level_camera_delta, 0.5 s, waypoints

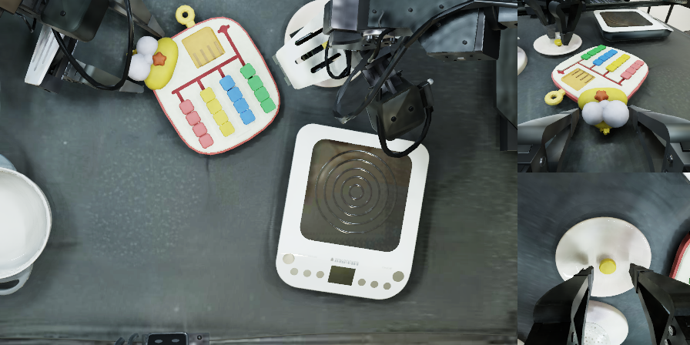R 172 859 141, -2 100 0, -87 -1 -50, 35. L -26 865 121, 81 46 -35, -38 -4 -93, 56. Camera 884, 11 99 0, 99 -11 0

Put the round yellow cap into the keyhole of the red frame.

R503502500500500498496 L500500500500500500459
